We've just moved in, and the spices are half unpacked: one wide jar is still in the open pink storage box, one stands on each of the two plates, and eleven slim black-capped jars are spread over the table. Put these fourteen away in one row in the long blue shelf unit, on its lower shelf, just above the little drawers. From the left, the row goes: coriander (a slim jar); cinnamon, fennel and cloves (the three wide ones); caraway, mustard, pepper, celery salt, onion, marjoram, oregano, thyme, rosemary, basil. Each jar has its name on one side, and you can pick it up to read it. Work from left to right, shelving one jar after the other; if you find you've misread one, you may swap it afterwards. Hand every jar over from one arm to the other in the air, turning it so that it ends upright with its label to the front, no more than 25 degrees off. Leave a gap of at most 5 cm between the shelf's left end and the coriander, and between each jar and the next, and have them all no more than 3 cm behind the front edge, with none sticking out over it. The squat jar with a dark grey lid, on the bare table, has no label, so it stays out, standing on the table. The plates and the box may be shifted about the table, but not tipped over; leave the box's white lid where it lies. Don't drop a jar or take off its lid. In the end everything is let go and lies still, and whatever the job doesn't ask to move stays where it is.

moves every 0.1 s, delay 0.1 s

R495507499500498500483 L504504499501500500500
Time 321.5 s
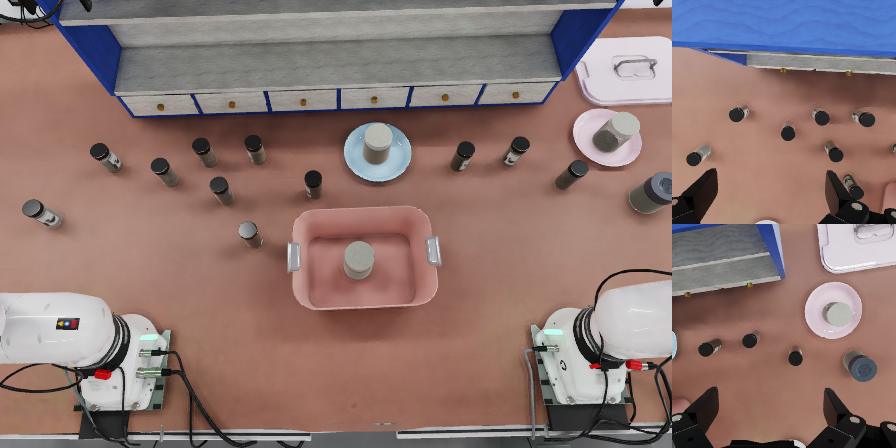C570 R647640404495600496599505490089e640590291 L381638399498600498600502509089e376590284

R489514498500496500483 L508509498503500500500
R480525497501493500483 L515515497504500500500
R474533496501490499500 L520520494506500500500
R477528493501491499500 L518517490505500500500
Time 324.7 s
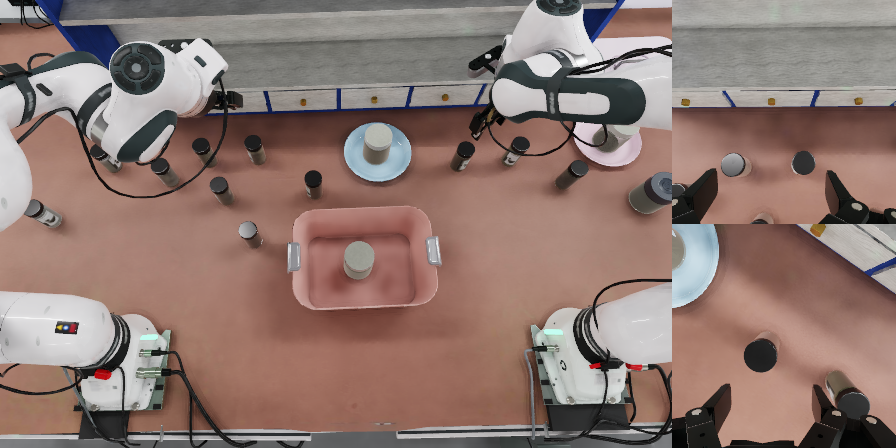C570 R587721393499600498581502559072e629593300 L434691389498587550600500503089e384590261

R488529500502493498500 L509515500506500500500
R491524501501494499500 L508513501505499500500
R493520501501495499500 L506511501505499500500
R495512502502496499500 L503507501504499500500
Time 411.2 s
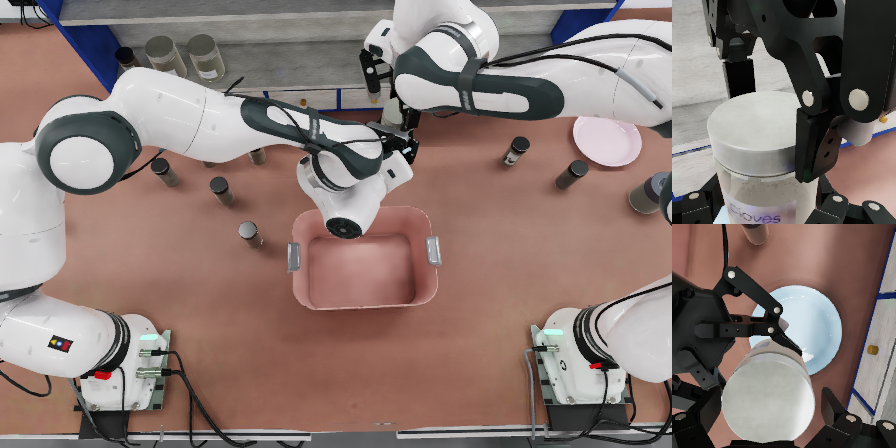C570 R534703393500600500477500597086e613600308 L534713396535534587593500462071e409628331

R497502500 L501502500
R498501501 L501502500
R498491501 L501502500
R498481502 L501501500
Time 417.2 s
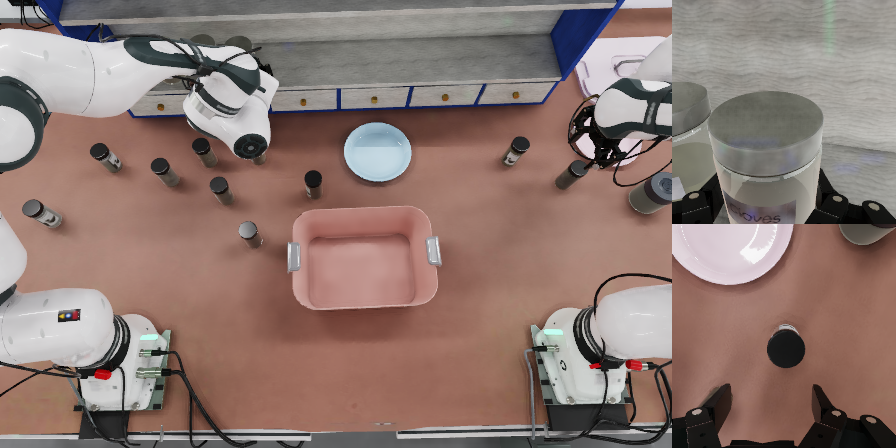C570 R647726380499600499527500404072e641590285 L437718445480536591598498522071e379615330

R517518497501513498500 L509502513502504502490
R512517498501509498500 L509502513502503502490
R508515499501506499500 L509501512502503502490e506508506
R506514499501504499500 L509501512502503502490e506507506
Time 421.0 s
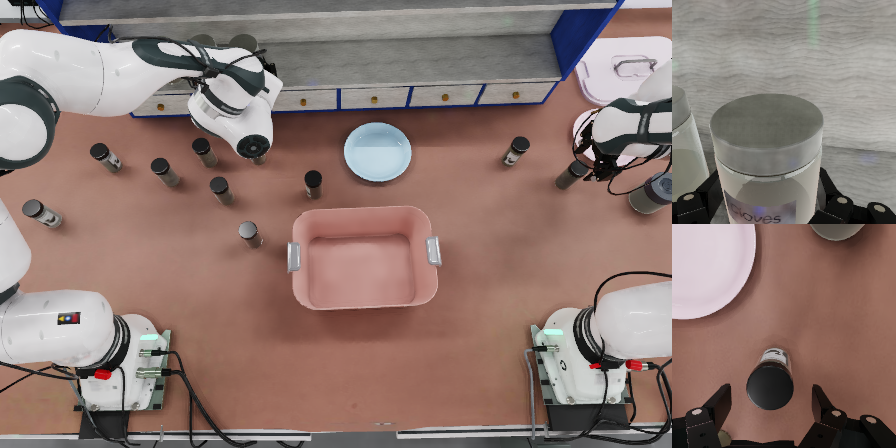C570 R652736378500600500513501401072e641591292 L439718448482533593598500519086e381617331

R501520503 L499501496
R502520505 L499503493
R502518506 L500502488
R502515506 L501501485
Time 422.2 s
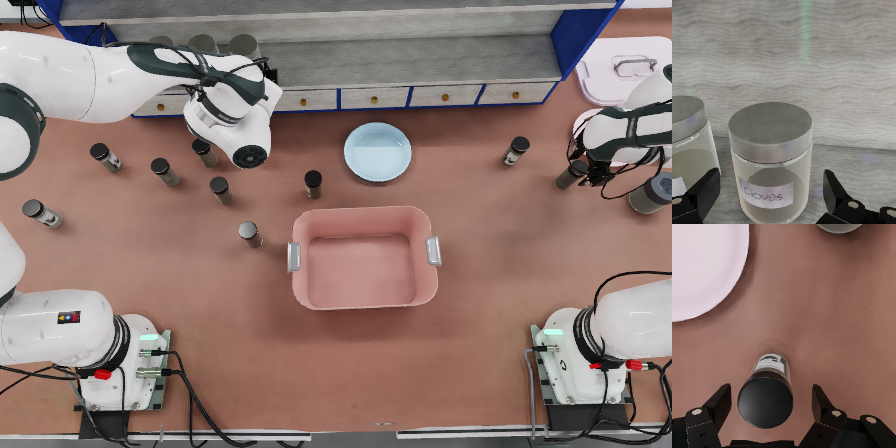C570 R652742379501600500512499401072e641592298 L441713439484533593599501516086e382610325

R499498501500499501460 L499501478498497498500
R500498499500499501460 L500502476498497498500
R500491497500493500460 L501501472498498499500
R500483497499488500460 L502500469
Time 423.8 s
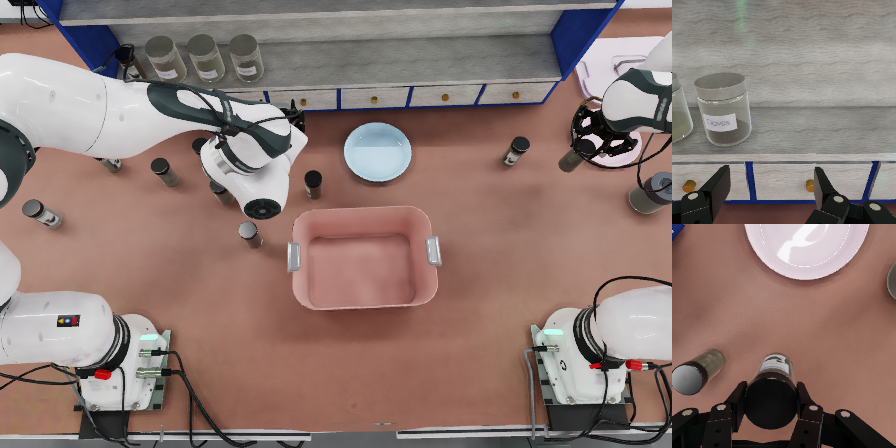C570 R642717381497600499579502438046e642589279 L465712408499535594600500501072e388603314

R488477494501471496490 L540502472496506500500
R486479494501471496490 L540503472496507500500
R484482494501471496490 L541504472496507501500
R483484494501471496490 L541506472495507501500
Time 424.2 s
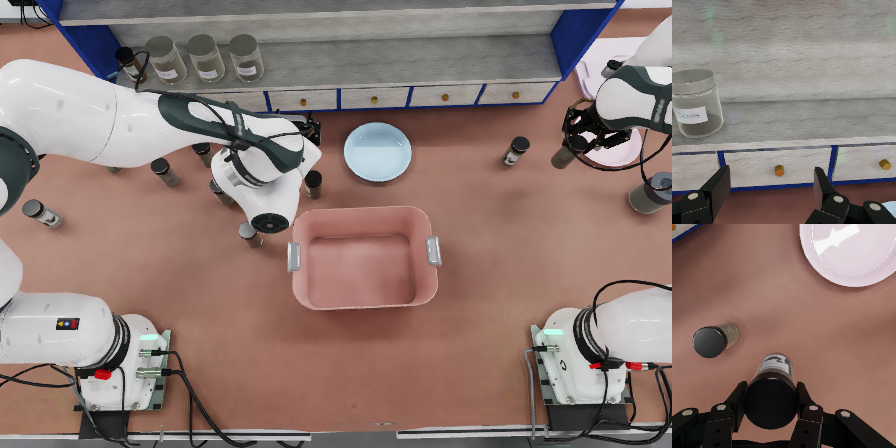C570 R635713380497600499593502463046e643589277 L476711401507536593600500493072e391603312

R482486495501471496490 L542507472495507501500
R481487495501471496490 L543508473494507501500
R480488496502471496490 L544509473494507501500
R480489496502471496490 L546510474494507501500
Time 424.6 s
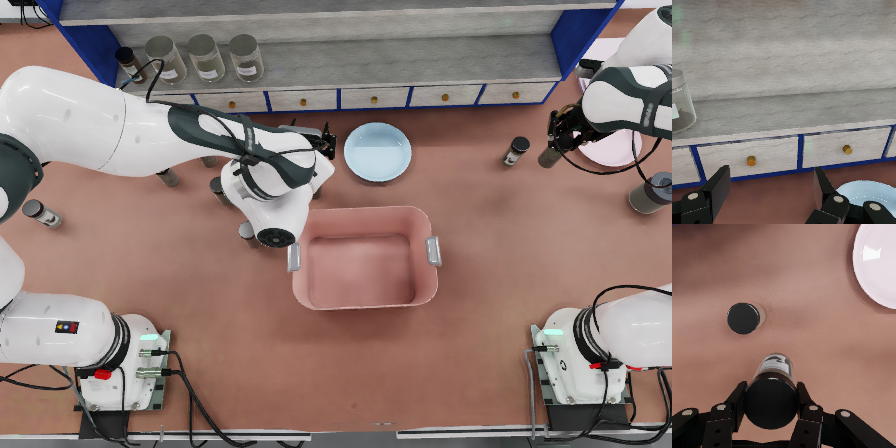C570 R625712380497600499600503491046e643589277 L486710392514536592599500484072e393603311

R479489497502471496490 L548511475493507501500
R479489497502471496490 L549511476493507501500
R479490498502471496490 L550511477493507501500e516514514
R480490499502472496490 L550512477493507501500
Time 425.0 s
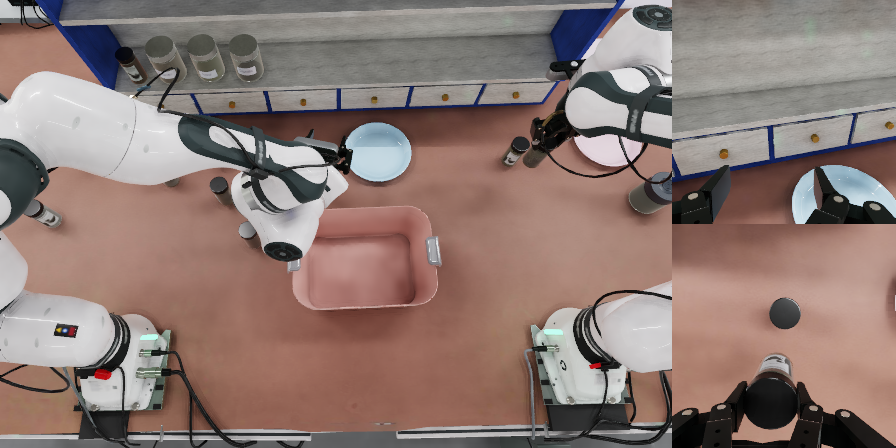C570 R617711380497600499599503517046e643589277 L495710385521537590597501477072e395603311

R480491500501472496490 L550512476493507501500
R480492501501472496490 L550512477493507501500
R479493502501471496490 L548513478493507502500
R478495503501471496490 L547513479493507502500
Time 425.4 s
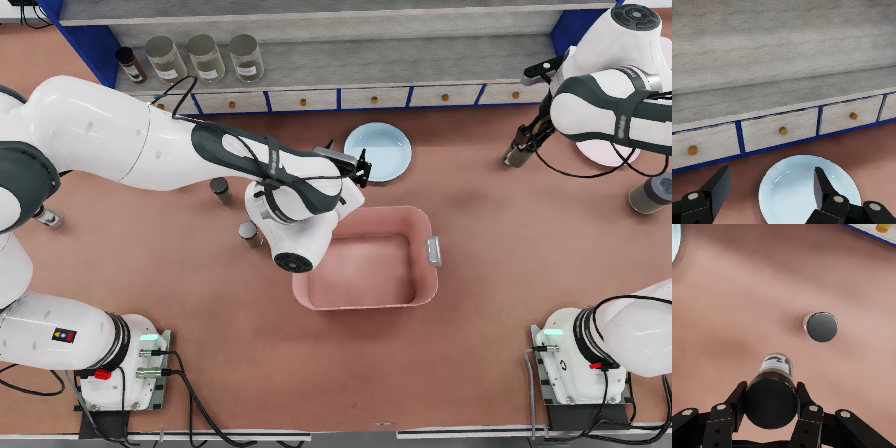C570 R607710379497600500590503544046e642589277 L507710378528538588595501469072e399605312

R478496503501471496490 L545513480493506502500
R477497504501472496490 L543513481493506502500
R477497505501472496490 L540513483493505502500
R476497505501472496490 L538513484494505501500
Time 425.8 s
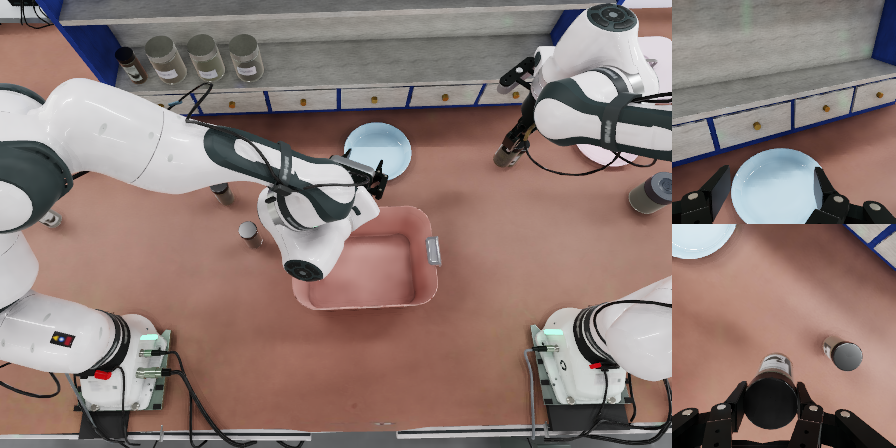C570 R597709378497600500571502571046e641589279 L517710371535541585592501462072e402607314

R476497506501472496490 L534512487494504501500
R476497506500472497490 L532512488494504501500
R475497506500472497490 L526511492495503501500
R475497506500472497490 L521511496495502501500
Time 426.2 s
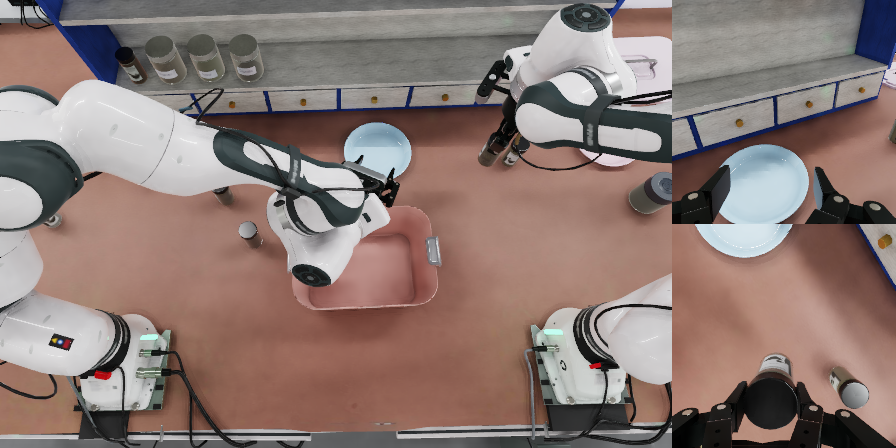C570 R587708379498600500547501588046e638589282 L523710367538542583591501458072e404609315

R474497505500473497490 L517511498495501501500
R473497505500473498490 L515511499496501501500
R472497504500473498490 L515510499496501501500
R472497504500473498490 L514510499496501501500
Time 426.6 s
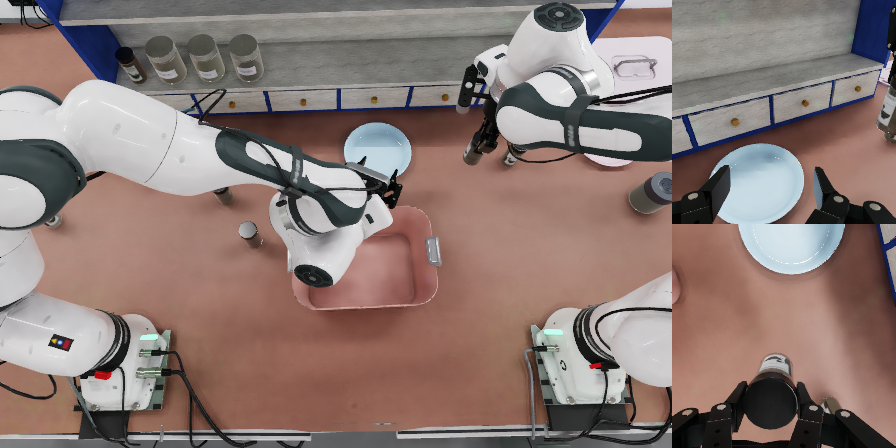C570 R578708379499600501520500598046e635590285 L524710367538542582591501458072e405610316

R471496504500473498490 L513510499496501501500
R471496504499473498490 L509509500497500501500
R471496505499473499490 L504507500
R471497505499473499490 L501504500
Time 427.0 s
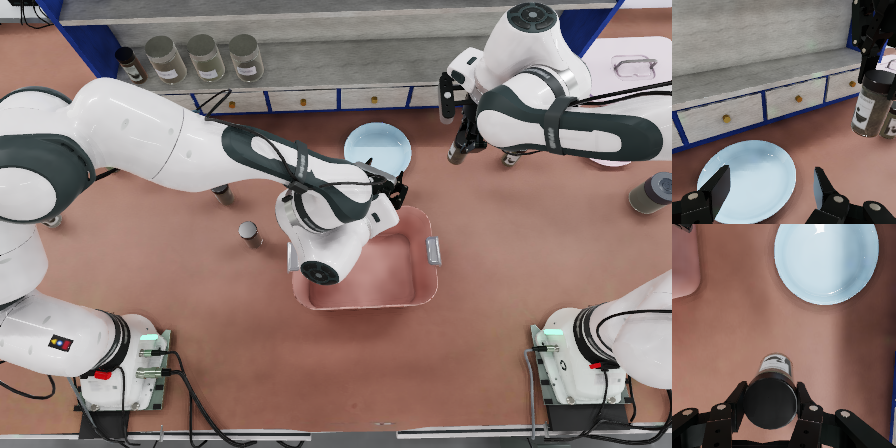C570 R569707379499600501495499600046e632590288 L527712367539545581590500457072e406612318

R471497505499473499490 L498500500
R471497505500473499490 L497497500
R471497505500473499490 L497496500
R471496505500473498490 L497496500
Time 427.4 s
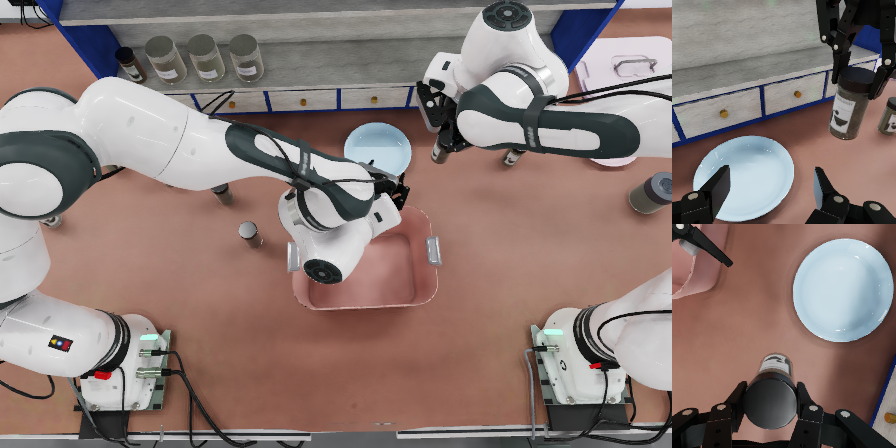C570 R559707379499600501467499594046e628591291 L528714367538546580590499457072e406613319

R471496505499473498490 L496496501
R471496505499473498490 L496496501
R470496506499473499490 L496496502
R470497506499473499490 L497496501
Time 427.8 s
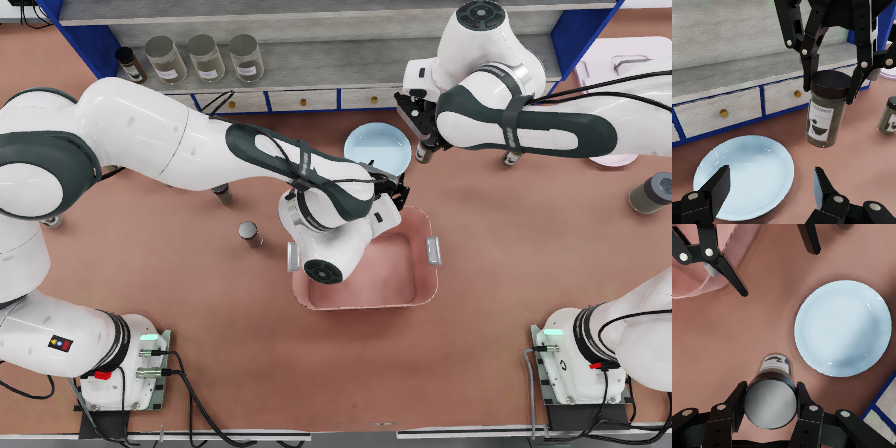C570 R548706379499600501438499579046e623593294 L528714367538546580590500457072e406613319

R480497506500481499490 L497496500
R483497506500483499490 L497498499
R485497506500484499490 L497499498
R486496506499485499490 L497501498
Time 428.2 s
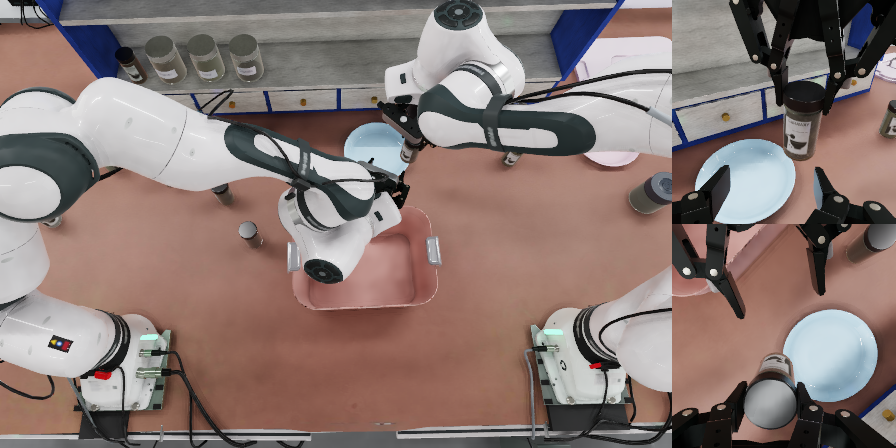C570 R541706379499600501423499564046e619594297 L528712367538545581590500457072e406612318

R490496505499489499490 L497502499
R491496505499491499490 L498502499
R493497505500492499490
R493497505500492499490
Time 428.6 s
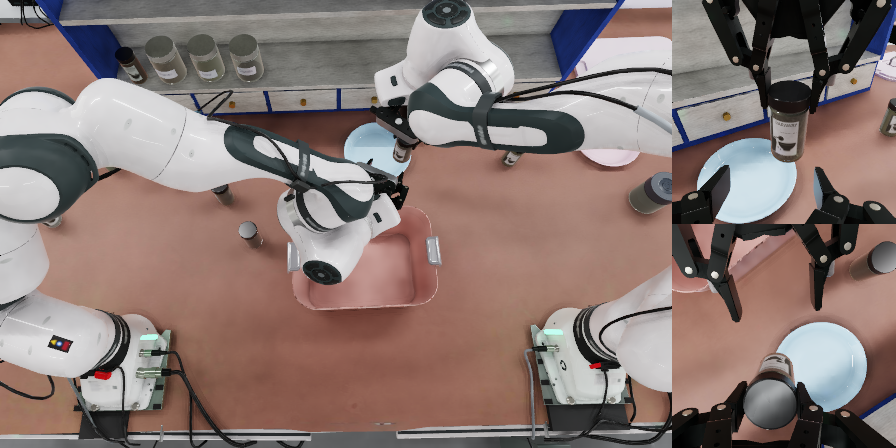C570 R537706379499600500416499555046e617595298 L527713367538545581590501457072e406612318

R493497504500492499490
R493496505500491499490
R494496505500491499490
R497496505500494499490
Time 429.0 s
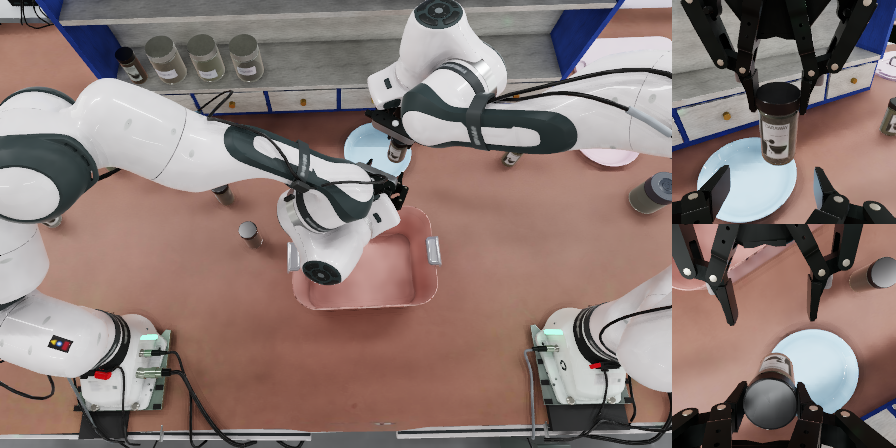C570 R534706379499600500412499547046e615596299 L527713367538545581590501457072e406612318

R500497505500497499490
R502497505
R503497504
R504497504
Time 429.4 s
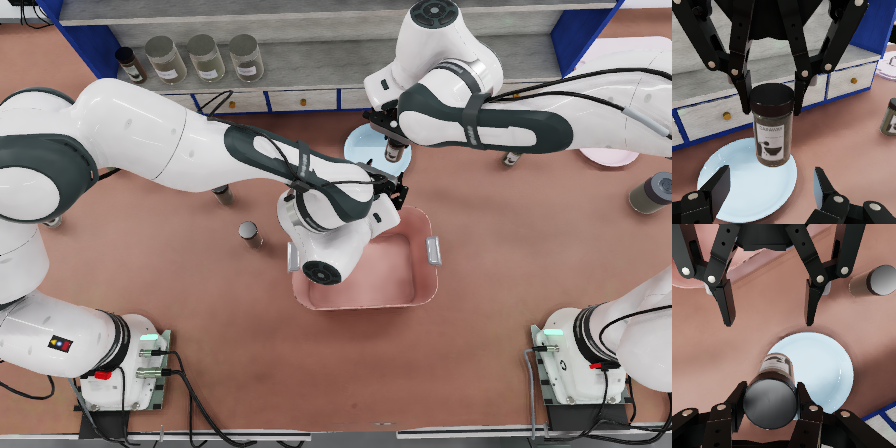C570 R533706379498600500410498544046e615596299 L527713367538545581590501457072e406612318

R504497504
R503497504
R503498505
R503499504
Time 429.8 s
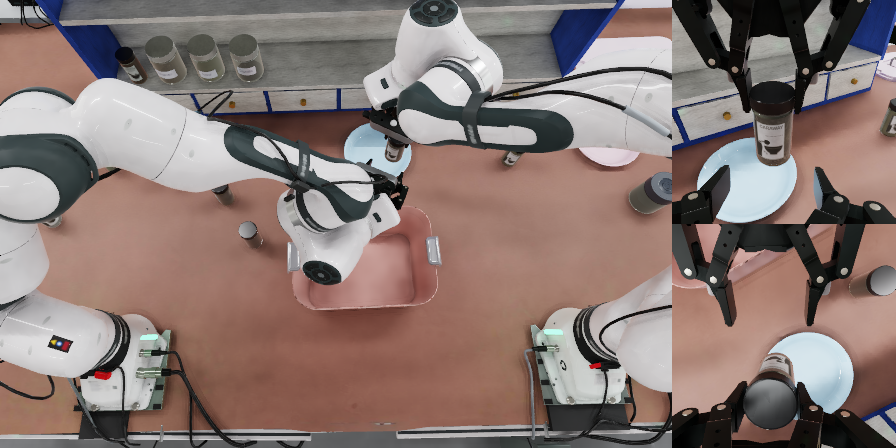C570 R533705379499600500410499544046e615596299 L527713367538545581591500458072e406612318

R504500504
R503501503
R502500502
hold
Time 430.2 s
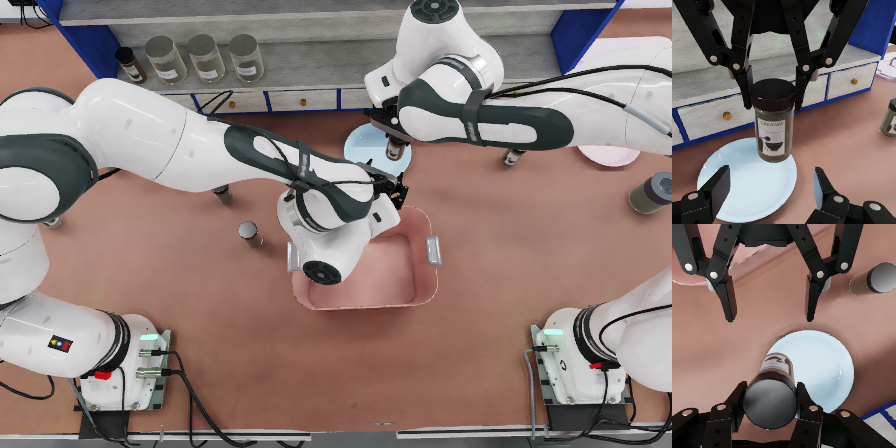C570 R534705380499600500410499544046e615596299 L527713367538545581591500458072e406612318

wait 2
L503501507
L507502514
L511503523
L515504530
L519507532
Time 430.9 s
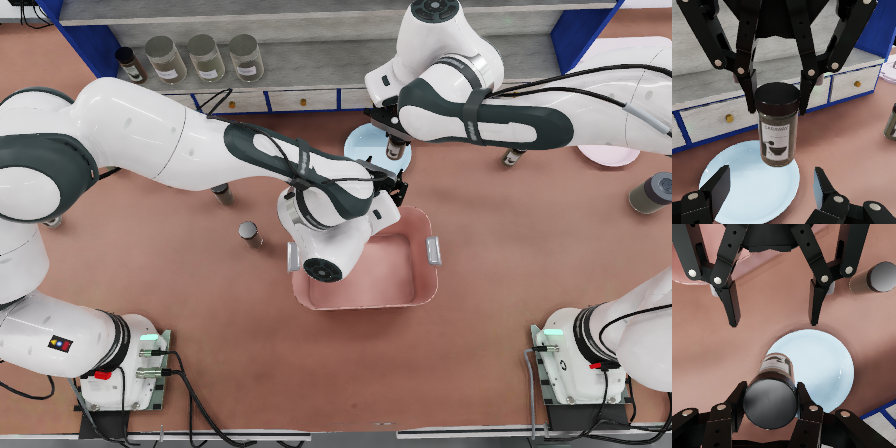C570 R534705380499600500410499545046e615596300 L527712371536544582591500460072e406613318

L522511530498503501500
L524515526498504502500
L524517523498504502500
L523517520498504502500
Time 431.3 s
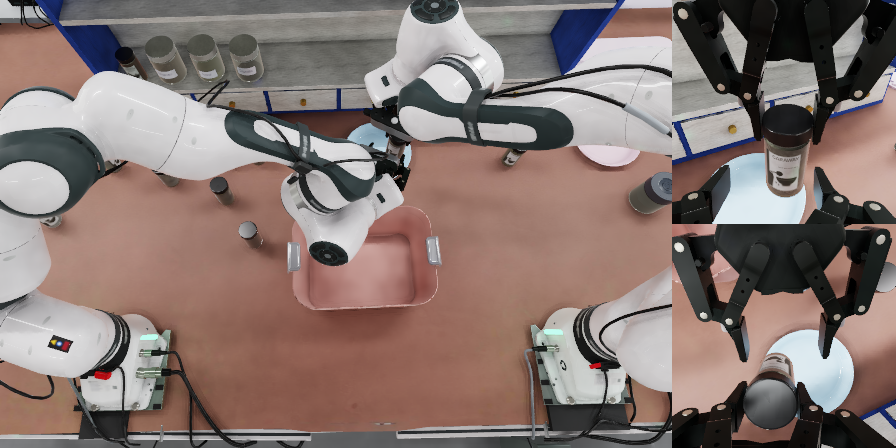C570 R533705380499600500410499544046e615596300 L528711378536544582592499461072e407615321

L522516517499504502500
L520514513499504502500
L518513510499504502500
L517512507499504502500
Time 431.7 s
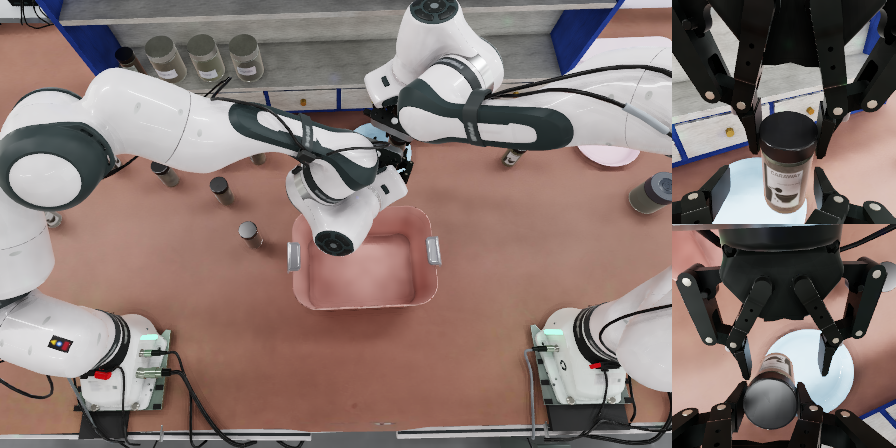C570 R534705380499600500410499544046e615596300 L530712381535545582592499461072e407617323

L515512506500504502500
L514512505500504502500
L514512505500504502500
L514512505500504502500
L514512505500504502500
